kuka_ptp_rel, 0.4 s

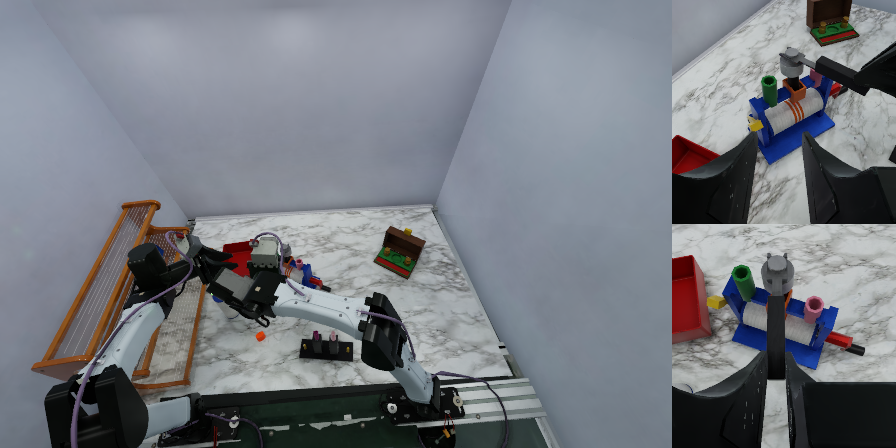R joints 67 121 118 -56 65 54, 317 82 231, 91 -13 -38, -14 -99 1, 15. L joints 10 76 51 11 70 13, 355 211 250, 51 -86 -8, -86 -51 0, 35. Camera -111 -68 879, 67 -4 -74, -8 -100 -2

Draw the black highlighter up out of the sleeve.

R: PTP_REL {A1 -0.28, A2 -3.13, A3 1.70, A4 -1.47, A5 -0.68, A6 -0.83}
R: GRIP(0.0)
L: GRIP(35.8)
